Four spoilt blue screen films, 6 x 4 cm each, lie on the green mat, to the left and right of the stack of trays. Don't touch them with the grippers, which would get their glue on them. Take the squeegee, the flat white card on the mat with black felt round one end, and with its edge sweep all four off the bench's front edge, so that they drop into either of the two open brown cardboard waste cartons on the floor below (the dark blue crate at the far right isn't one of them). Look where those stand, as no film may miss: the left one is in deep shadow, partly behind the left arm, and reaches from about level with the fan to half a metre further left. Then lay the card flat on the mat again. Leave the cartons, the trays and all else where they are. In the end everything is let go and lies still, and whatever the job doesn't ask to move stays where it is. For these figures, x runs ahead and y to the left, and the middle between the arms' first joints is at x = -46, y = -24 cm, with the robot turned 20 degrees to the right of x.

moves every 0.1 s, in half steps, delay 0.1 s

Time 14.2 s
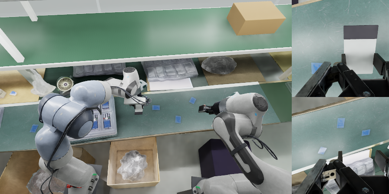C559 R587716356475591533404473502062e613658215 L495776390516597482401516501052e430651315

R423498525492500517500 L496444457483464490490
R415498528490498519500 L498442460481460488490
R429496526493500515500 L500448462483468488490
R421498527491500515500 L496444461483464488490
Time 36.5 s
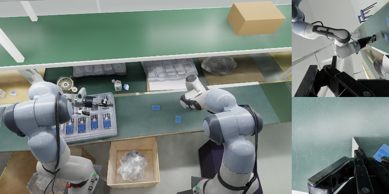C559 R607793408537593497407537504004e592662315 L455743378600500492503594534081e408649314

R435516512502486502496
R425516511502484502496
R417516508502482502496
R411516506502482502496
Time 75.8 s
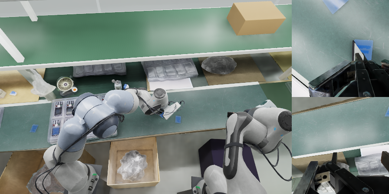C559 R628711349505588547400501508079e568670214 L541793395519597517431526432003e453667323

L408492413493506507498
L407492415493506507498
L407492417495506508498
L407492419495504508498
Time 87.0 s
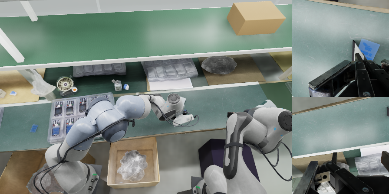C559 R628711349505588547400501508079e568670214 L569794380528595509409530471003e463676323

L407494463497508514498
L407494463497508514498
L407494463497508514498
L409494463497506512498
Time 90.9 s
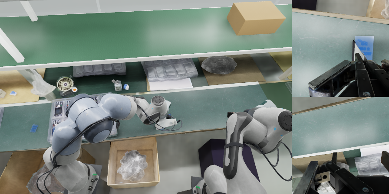C559 R628711349505588547400501508079e568670214 L539794371520598505406520473003e449660317

L429494483502472500498
L430494479502470500498
L434494478502470498498
L438494476502470498498
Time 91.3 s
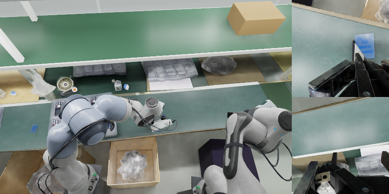C559 R628711349505588547400501508079e568670214 L529794368518598506409519463003e445656313

L440494474504470498498
L442494471504472498498
L445492469504474498498
L445492467504476498498
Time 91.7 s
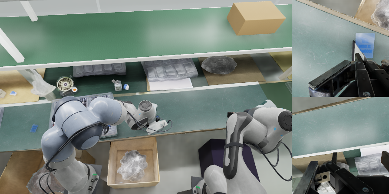C559 R628711349505588547400501508079e568670214 L519794364517598509415519451003e441652308

L449492465502478500498
L451492465502478500498
L457492466500480502498
L461492464500482502498
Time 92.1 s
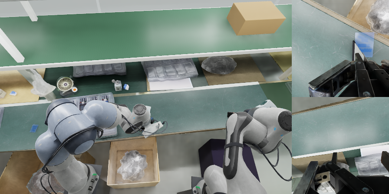C559 R628711349505588547400501508079e568670214 L511794360515598510420518443003e438649304

L465492465500484502498
L465492465500484502498
L467492463500488504498
L467492461500490504498
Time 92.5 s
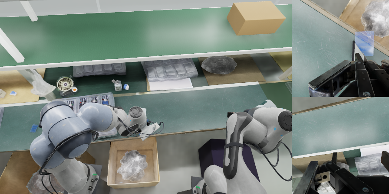C559 R628711349505588547400501508079e568670214 L504794355513599509425516436003e434647300

L470492459500494504498
L470490457
L470490455500498504498
L472490451
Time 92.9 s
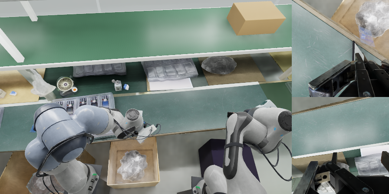C559 R628711349505588547400501508079e568670214 L498794351511599508427514433003e431646297

L474490451500498504498
L477490450500500504498
L478484454
L482478456
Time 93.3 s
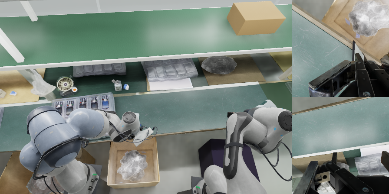C559 R628711349505588547400501508079e568670214 L492794346509599507427511433003e428644293

L493446467
L506414480
L521368494505500494498
L533330507507500491498
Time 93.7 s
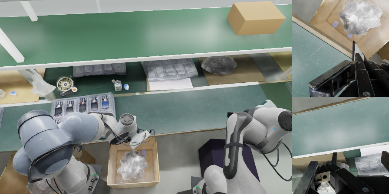C559 R628711349505588547400501508079e568670214 L486793339504600504427506432002e423643288

L539352512509502489498
L541346516509504489498
L543344514509504489498
L543376516507504489498
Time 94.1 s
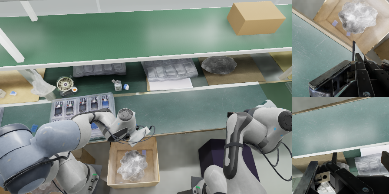C559 R628711349505588547400501508079e568670214 L484776338503600504428505431002e409642274

L547406518509504489498
L545438518507504491498
L543456516507504491498
L543462516507504493498
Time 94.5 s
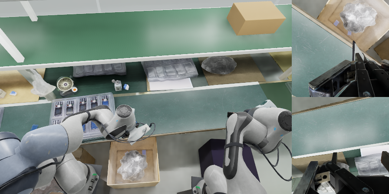C559 R628711349505588547400501508079e568670214 L484766338504600505428506431002e402643268

L545462516507504491498
L541464516507504493498
L529474515505502494498
L515486509
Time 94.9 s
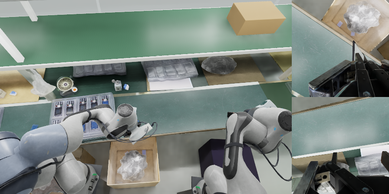C559 R628711349505588547400501508079e568670214 L489762339507600507427510433002e402643268

L503498506
L498504502
L498506500
L498506500
L498506500
L498506500
L498506500
L498506500
L498506500
L498506500
L498504500
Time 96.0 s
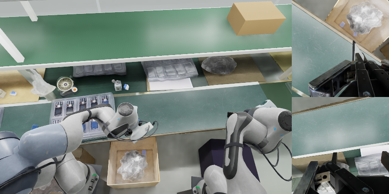C559 R628711349505588547400501508079e568670214 L490760340508599507427511433002e402643268

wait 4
L495500508
L489500511
L470498525
L450496538502500498498
L427494550
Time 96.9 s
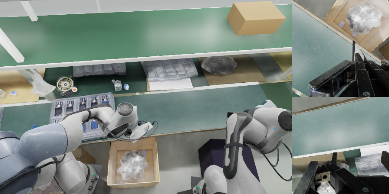C559 R628711349505588547400501508079e568670214 L489761340508599507427510432002e402643268

L412490558504500496498
L415484552506500497498
L411480550509500495498
L408476544509502495498
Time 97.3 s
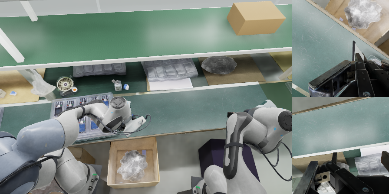C559 R628711349505588547400501508079e568670214 L480762348508600506428510432002e401643269

L404474543509502495498
L423476531509502495498
L419478527509502495498
L415478524509502495498
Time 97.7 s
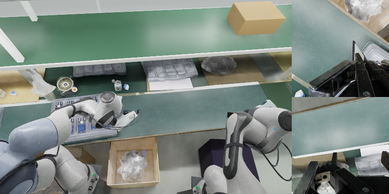C559 R628711349505588547400501508079e568670214 L468761356509599507428512431002e397644266

L405480529509502495498
L422480521509500495498
L418480517509500495498
L414482514509502495498
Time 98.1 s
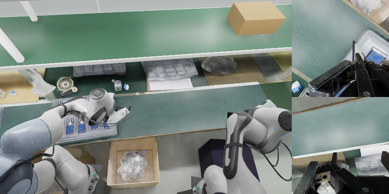C559 R628711349505588547400501508079e568670214 L457761361510599509429514431002e394645263

L404482515509502495498
L423482509509502495498
L419482505509502495498
L415482502508502497498
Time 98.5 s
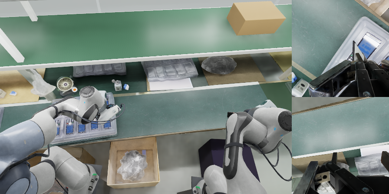C559 R628711349505588547400501508079e568670214 L445760365512599510430515431002e392647260

L403482505509502495498
L420482501506502497498
L418484498507502495498
L416484496506502497498
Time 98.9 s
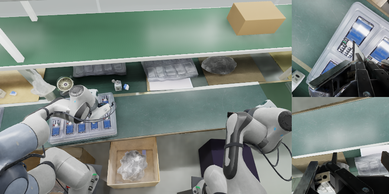C559 R628711349505588547400501508079e568670214 L433760367513598512430517431002e391648256

L406484497506502497498
L422484495506502497498
L420482495506502497498
L418482494506502497498
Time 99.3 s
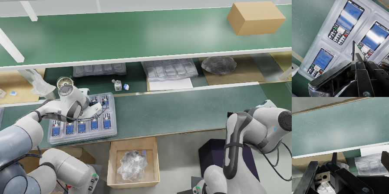C559 R628711349505588547400501508079e568670214 L423761369514598513430519431002e390649254

L408482498506502497498
L424480497504502496498
L422478501506502497498
L417476502506502497498
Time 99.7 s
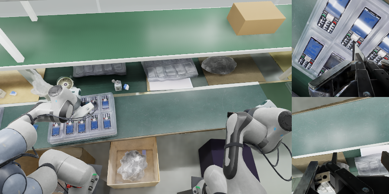C559 R628711349505588547400501508079e568670214 L410761370515598514431521431002e390650252

L405476505506502497498
L419476503
L416478500
L412482498502502498498e486514481
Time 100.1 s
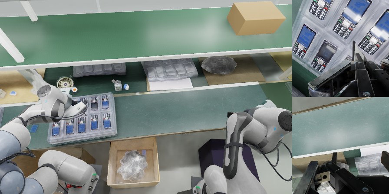C559 R628711349505588547400501508079e568670214 L399761371517597517432524431002e389651251

L402484497e485512485
L418484496502500498498
L418486496
L414486494
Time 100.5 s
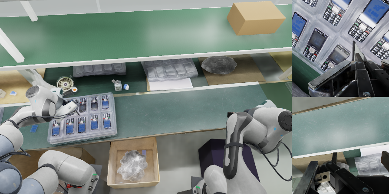C559 R628711349505588547400501508079e568670214 L387760371519596519433526431002e387652250

L400488493502502500498
L414490492
L409492490
L405494487498502502498
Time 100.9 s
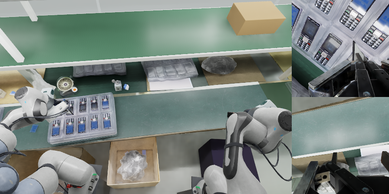C559 R628711349505588547400501508079e568670214 L376760371520596521434530431002e385653249

L395496486498502502498
L411496488
L411496490498502502498
L410494492498502500498
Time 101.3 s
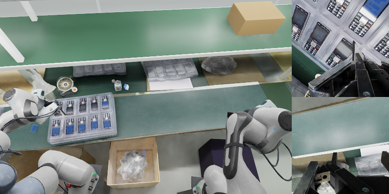C559 R628711349505588547400501508079e568670214 L363760370521595523435531431002e384653250

L402494493
L422492495
L422492497498504498498
L420492499500504496498
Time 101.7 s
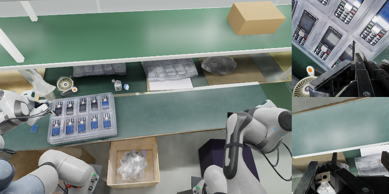C559 R628711349505588547400501508079e568670214 L351761368520595524435531431002e382653252

L410492498
L428490499
L426490499501502494498
L424492501501502494498
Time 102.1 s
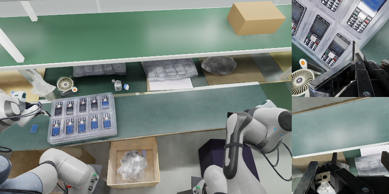C559 R628711349505588547400501508079e568670214 L340761367520595524435532431002e379653254

L412494498501502494498e478496546
L406504497501500494498e471500550
L406510497501500494498
L424510499
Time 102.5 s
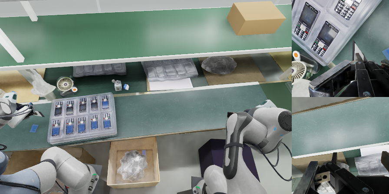C559 R628711349505588547400501508079e568670214 L328762366522594526436534431002e375654257

L438526500501502494498
L448542501501504494498
L464536503501504494498
L473548506503504494498
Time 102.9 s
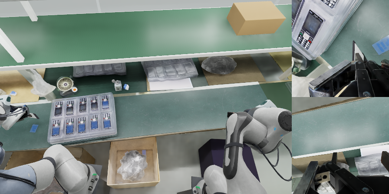C559 R628711349505588547400501508079e568670214 L316769364522594525437533430002e368657263

L483552510504502496498
L487554513506502497498
L491552513506504497498
L497548516509504495498
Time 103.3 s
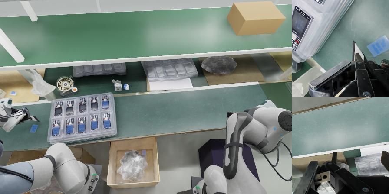C559 R628711349505588547400501508079e568670214 L313777363522595523437532429002e364658267

L500542518509504495498
L500538518511502493498
L502532518511502493498
L502528518511502493498
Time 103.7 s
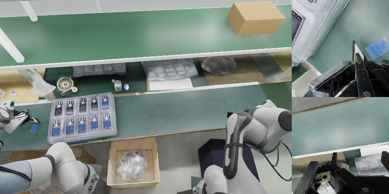C559 R628711349505588547400501508079e568670214 L312783363522595523436532430002e361660268

L502526518509502495498
L502524518509502495498
L503524516509502495498
L503520516509502495498
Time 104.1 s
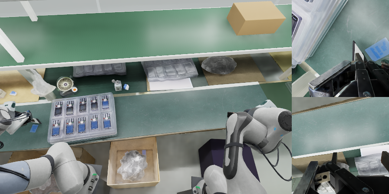C559 R628711349505588547400501508079e568670214 L312786363522595523436532430002e359662268

L501518516509502495498
L501512516509502495498
L501510516509502495498
L500508518506502497498
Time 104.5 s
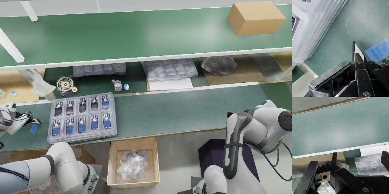C559 R628711349505588547400501508079e568670214 L312788363523595523436533430002e358663268

L500506518506502497498
L501506516507500495498
L499504514507500495498
L497502508
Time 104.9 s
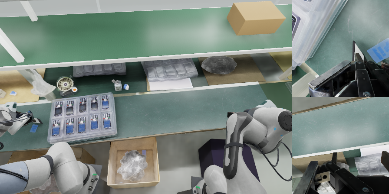C559 R628711349505588547400501508079e568670214 L313788364523594524436534431002e357664267

L498500504
hold
L500496496
L501496494
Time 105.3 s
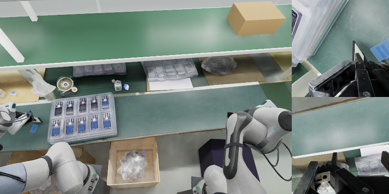C559 R628711349505588547400501508079e568670214 L312789366525593528437538432002e355667266

L503496492
L503496492
L503496492
L503496492
L503496492
L501496492
L501496492
L499496492
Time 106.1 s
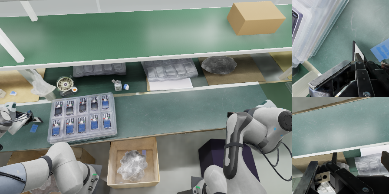C559 R628711349505588547400501508079e568670214 L313789366526593527437537432002e355667266

L499498492
L499498494
L500500496
hold
L504502498
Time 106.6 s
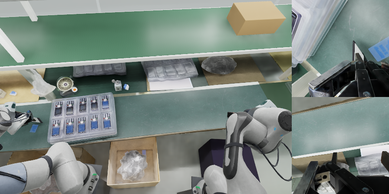C559 R628711349505588547400501508079e568670214 L312788366525593526436536432002e355666266

L506502501
L506502501
L502504504
L497506506
L493510509
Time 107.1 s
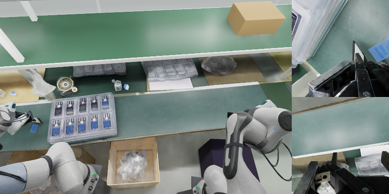C559 R628711349505588547400501508079e568670214 L312788365525593526436536432002e355666266

L489514511
L489520513
L489524515
L488526517
L486526519
L486524521
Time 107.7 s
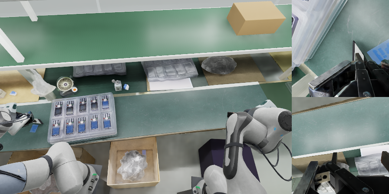C559 R628711349505588547400501508079e568670214 L313790364526593525436536432002e355666267

L484524521
L486522523
L486522523
L486524525
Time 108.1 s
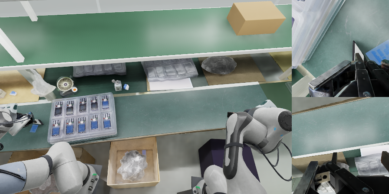C559 R628711349505588547400501508079e568670214 L313792364525594524436535431002e355667267

L488524525
L488524525506498501498
L487522527506498501498
L489520527506498499498
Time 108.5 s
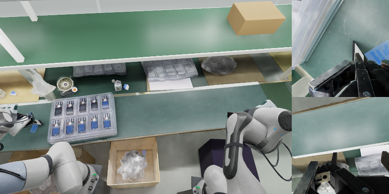C559 R628711349505588547400501508079e568670214 L312793364525594524436534431002e354667268

L489518527506496499498
L489516527506496499498
L489516527506496499498
L489516527506496499498
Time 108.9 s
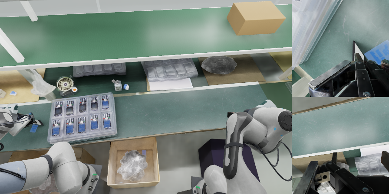C559 R628711349505588547400501508079e568670214 L312794364524594523435534432002e354667268

L492516525506498499498
L494512522504498496498
L498510518504498496498
L500510518504498496498
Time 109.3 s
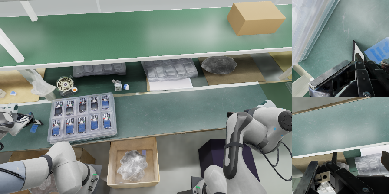C559 R628711349505588547400501508079e568670214 L311794365524594524435534432002e353668269

L500510518504498496498
L500510518504498496498
L500510518504498496498
L500510518504498496498
L500510518504498496498
L500510518504498496498
L500510518504498496498
L500510518504498496498
L499512516504496496498
L499514516504496496498
L491518507504494496498
L484520499504492496498
L475520488504488496498
L468520477504486496498
L455518462504482496498
L445518447504480498498
L432518429504476498498
L422518412502474500498
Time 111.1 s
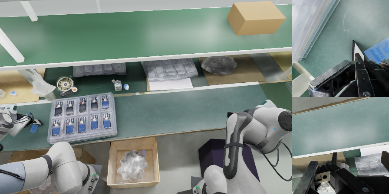C559 R628711349505588547400501508079e568670214 L310795364524593526438536430003e353669267

L417518400500472502498
L500500500500500500498
L500500500
L511500509
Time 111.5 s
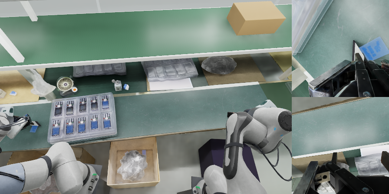C559 R628711349505588547400501508079e568670214 L307795362524593528441537428003e353669265

L511500509
L511500509
L511500509
L509504509
L507508507
L504512502498500500498
L498514498
L493514491498498500498
L488514483498496500498
L480514472498492500498
L473514463498490500498
L462514450498486500498
L456514438498484500498
L447514425498480500498
L442514414498480500498
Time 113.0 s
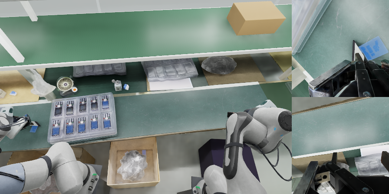C559 R628711349505588547400501508079e568670214 L307795361523593528441537428003e353669265

L442514410498480500498
L500500500500500500498
L500500500
L512500517
